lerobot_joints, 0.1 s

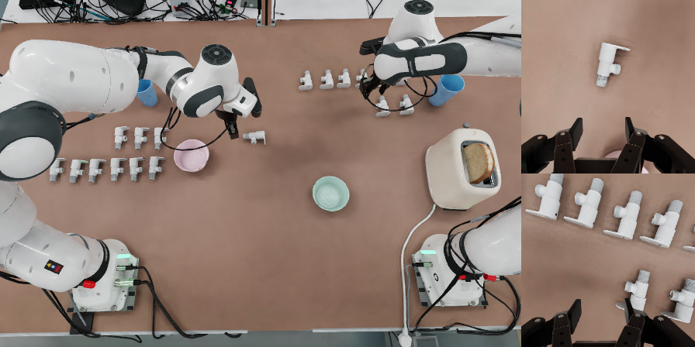R joints 11 21 6 -119 -2 138 2, 553 -360 99, -3 -2 -100, 28 -96 1, 58. L joints -25 20 -19 -122 10 140 24, 419 136 107, 0 -1 -100, -97 -26 0, 58. Camera -88 40 1025, 35 0 -94, -1 -100 -1
{"right_j1.pos": 11.0, "right_j2.pos": 21.3, "right_j3.pos": 5.7, "right_j4.pos": -119.2, "right_j5.pos": -2.4, "right_j6.pos": 138.4, "right_j7.pos": 2.5, "right_grip.pos": 65, "left_j1.pos": -25.0, "left_j2.pos": 19.7, "left_j3.pos": -19.1, "left_j4.pos": -122.3, "left_j5.pos": 10.0, "left_j6.pos": 140.1, "left_j7.pos": 24.5, "left_grip.pos": 65}

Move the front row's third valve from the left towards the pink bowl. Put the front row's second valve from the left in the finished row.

{"right_j1.pos": 9.5, "right_j2.pos": 20.8, "right_j3.pos": 3.9, "right_j4.pos": -121.8, "right_j5.pos": -0.8, "right_j6.pos": 142.2, "right_j7.pos": 5.6, "right_grip.pos": 66, "left_j1.pos": -27.7, "left_j2.pos": 27.4, "left_j3.pos": -18.8, "left_j4.pos": -113.7, "left_j5.pos": 13.6, "left_j6.pos": 138.2, "left_j7.pos": 26.8, "left_grip.pos": 65}
